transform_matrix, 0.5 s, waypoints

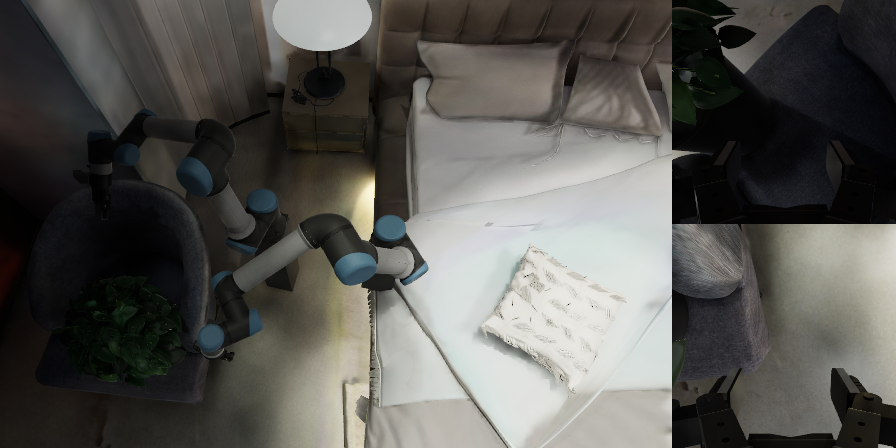R -579 246 675, -1 18 -98, -3 -98 -18, 55. L -208 799 798, -69 -2 -72, 43 79 -43, 55. Camera -804 -236 2303, 45 11 -89, 23 -97 0
right matrix: 0.999 -0.034 -0.013 -0.579 -0.031 -0.983 0.183 0.246 -0.019 -0.182 -0.983 0.675; gripper: 0.055
left matrix: -0.582 0.429 -0.691 -0.208 0.608 0.793 -0.020 0.799 0.539 -0.432 -0.723 0.798; gripper: 0.055

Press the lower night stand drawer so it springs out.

right matrix: 0.994 -0.034 -0.105 -0.563 -0.019 -0.991 0.134 0.248 -0.109 -0.131 -0.985 0.666
left matrix: -0.569 0.545 -0.616 -0.044 0.412 0.837 0.360 0.778 0.712 -0.049 -0.701 0.819
